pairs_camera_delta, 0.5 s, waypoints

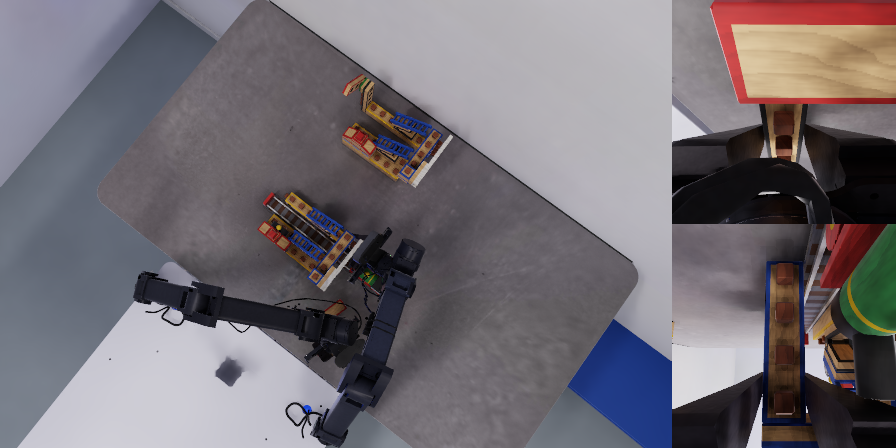R 37 46 1430, -68 -46 56, -61 79 -9, 31. L 11 335 1462, 29 51 81, 80 -59 9, 31. Camera 1526, -1 -13 -99

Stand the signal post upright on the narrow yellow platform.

R: grip=-31 | L: position x=-123 y=-54 z=-77 rotation rx=-9.2 ry=-7.2 rz=-14.4 grip=-31
